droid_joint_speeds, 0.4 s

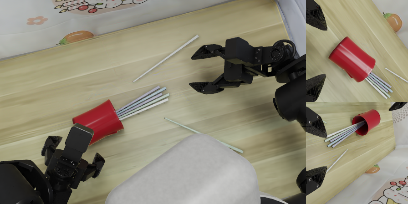R joints 16 -32 -4 -129 7 38 65, 370 -179 138, 35 65 -67, 89 -44 4, 64. L joints 1 43 -16 -144 74 89 41, 296 162 104, 42 -19 -88, -68 -71 -17, 92. Camera 142 17 1126, 19 -7 -98, -35 -94 0

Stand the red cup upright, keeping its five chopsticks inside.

[-0.28, -0.11, 0.37, 0.26, 0.06, -0.21, 0.10, 0.31, -0.90, 0.05, -0.84, 0.48, 0.79, -0.01, 0.53, 0.00]
